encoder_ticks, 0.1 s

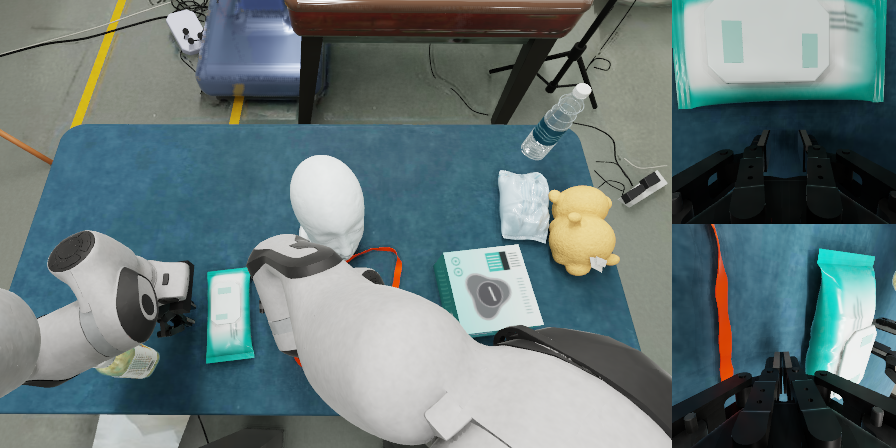R joints 34 25 10 -133 106 159 65, 369 139 29, 6 60 -80, -20 79 58, 1. L joints 32 7 -19 -159 -15 158 64, 346 316 34, -8 -16 -98, -98 -14 10, 26. Camera 214 -10 864, 39 2 -92, 5 -100 0
2433,2329,2162,535,3257,3861,2783,1,2410,2127,1831,244,1881,3847,2771,26

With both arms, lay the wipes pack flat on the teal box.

2436,2335,2167,548,3282,3847,2761,0,2413,2124,1828,230,1860,3865,2777,26
